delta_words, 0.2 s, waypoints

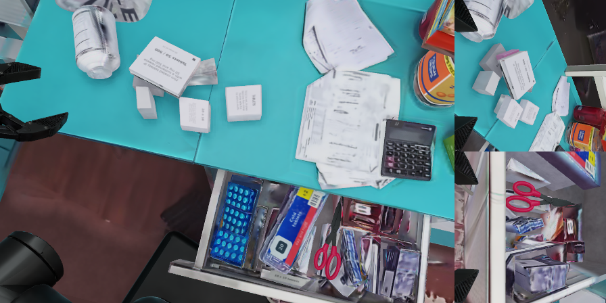R 300 901 -183, 16 76 63, 97 -1 -23, 103. L -315 630 275, 68 58 46, 56 0 -83, 103. Camera 845, 0 97 25, 100 0 0

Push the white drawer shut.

R left 6 down 30 away 2 ccw 1 tipleft 1
